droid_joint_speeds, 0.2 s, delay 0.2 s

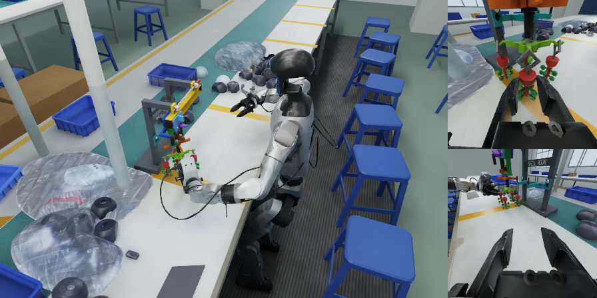R joints 8 -70 16 6 63 -27 51, 254 -209 129, 60 78 -19, 79 -61 -1, 44. L joints -24 51 -14 28 -39 -7 -55, 355 176 86, 61 -75 -24, -78 -63 -1, 25. Camera -34 966 893, 22 -75 -63, -96 -28 0

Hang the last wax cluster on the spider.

[0.00, 0.00, 0.00, 0.00, 0.00, 0.00, 0.00, 0.46, 0.00, 0.00, 0.00, 0.02, 0.00, -0.01, -0.01, 1.00]
